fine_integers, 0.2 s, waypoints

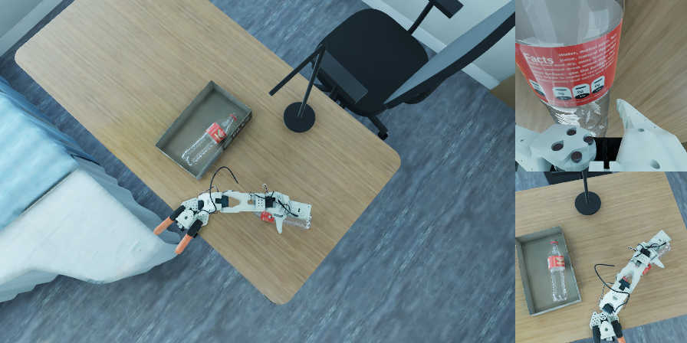R 197 -244 42, 30 -38 -87, 88 46 10, 91. Camera 40 -228 1191, 16 13 -98, 64 -77 1
19651,-24405,4193,14126,22494,-2322,9085

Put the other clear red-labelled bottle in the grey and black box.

19663,-24215,3586,14120,22489,-2324,5160
